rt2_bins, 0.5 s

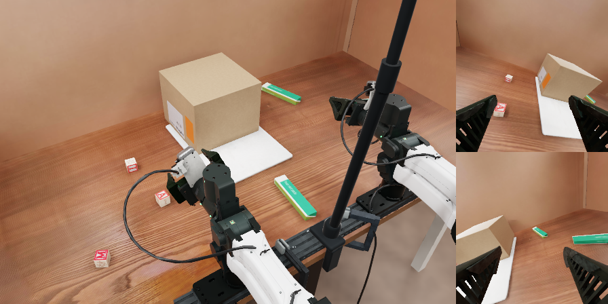R 245 -280 185, 99 -11 -4, -12 -94 -33, 96. L 243 241 180, 100 -5 -7, -2 -94 34, 95. Camera -428 527 844, 65 -39 -65, -52 -86 -1

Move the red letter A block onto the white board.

0 145 128 125 119 162 136 94 134 121 123 160 158 98 73
